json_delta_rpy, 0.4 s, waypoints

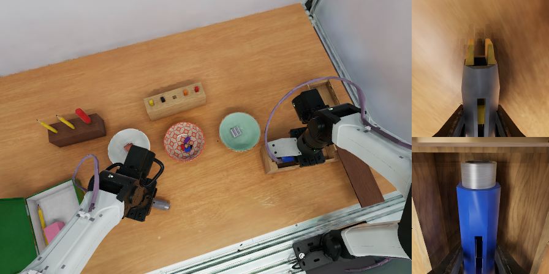R 251 -307 23, -5 1 -100, 99 -11 -5, 24. L 254 135 22, -1 -2 -100, 85 -53 0, 24. Camera 153 -3 759, 29 -9 -95, -29 -96 0

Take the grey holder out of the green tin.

{"right": {"position": {"x": -0.2, "y": 0.3, "z": 0.9}, "rotation": {"roll": 0.3, "pitch": -0.1, "yaw": -0.1}, "grip": 0.14}, "left": {"position": {"x": 0.7, "y": 5.5, "z": -1.1}, "rotation": {"roll": 1.5, "pitch": -0.3, "yaw": 0.9}, "grip": 0.14}}
